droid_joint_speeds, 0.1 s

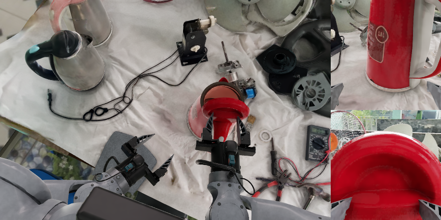R joints -37 -37 -34 -131 38 -23 -82, 335 -83 283, 96 22 -19, 22 -97 1, 60. L joints 116 -38 -33 -117 -16 -13 37, 228 55 157, 83 -42 -35, -45 -89 0, 82. Camera 97 -5 942, 30 11 -95, 34 -94 0

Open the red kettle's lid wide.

[0.00, 0.01, 0.01, -0.01, 0.00, 0.01, 0.00, 0.35, 0.00, 0.00, 0.00, 0.00, 0.00, 0.00, 0.00, 0.00]
